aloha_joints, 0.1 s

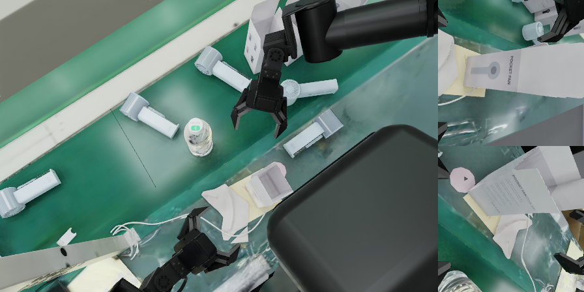R joints -58 -49 96 -93 -17 -12 63, 285 -97 119, -47 52 -72, 75 67 -1, 88. L joints 14 74 -49 -130 15 3 -18, 149 94 125, 7 -82 -57, -100 -9 0, 98. Camera 173 91 950, 16 -11 -98, -58 -82 0
[0.249, 1.295, -0.853, -2.270, 0.261, 0.051, -0.309, 0.92, -1.015, -0.849, 1.670, -1.614, -0.305, -0.218, 1.095, 0.83]

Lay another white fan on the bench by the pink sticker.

[0.249, 1.295, -0.853, -2.270, 0.261, 0.051, -0.309, 0.92, -0.986, -0.912, 1.629, -1.702, -0.312, -0.072, 1.000, 0.78]
